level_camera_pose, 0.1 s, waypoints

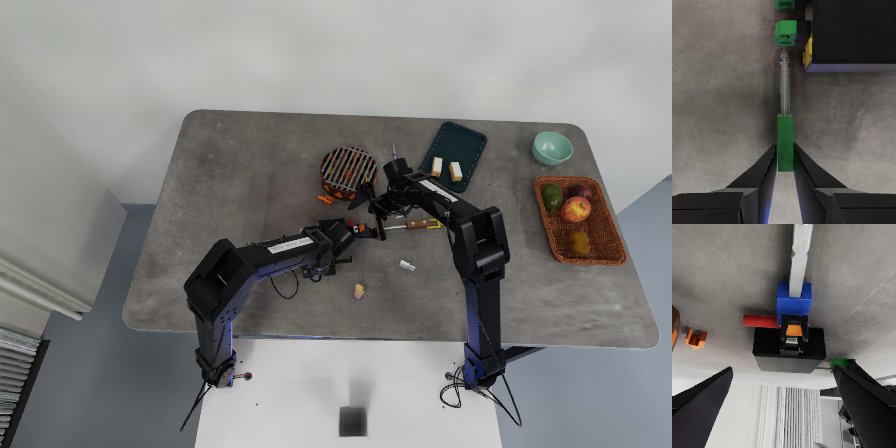R 67 914 522, -70 71 -6, 15 7 -99, 87. L -32 957 397, -5 97 25, 99 2 13, 11. Camera 979, 2 87 49, 100 -2 0
R517728381430571494515507401087 L492739349495597525599502513011

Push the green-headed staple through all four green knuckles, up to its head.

R516731380430571492514504401087 L492739349496597525599501513000
